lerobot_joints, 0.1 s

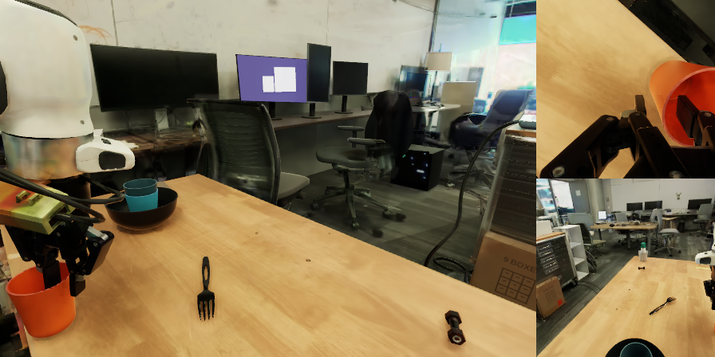R joints 1 -4 -5 -169 15 161 -58, 297 -15 79, -8 10 -99, -64 76 13, 31. Camera 265 -474 351, 64 71 -31, 75 -67 1
{"j1.pos": 1.0, "j2.pos": -3.6, "j3.pos": -5.0, "j4.pos": -169.4, "j5.pos": 14.9, "j6.pos": 160.6, "j7.pos": -58.1, "grip.pos": 37}

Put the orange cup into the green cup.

{"j1.pos": 0.9, "j2.pos": -4.4, "j3.pos": -4.9, "j4.pos": -170.0, "j5.pos": 14.2, "j6.pos": 160.9, "j7.pos": -57.3, "grip.pos": 0}
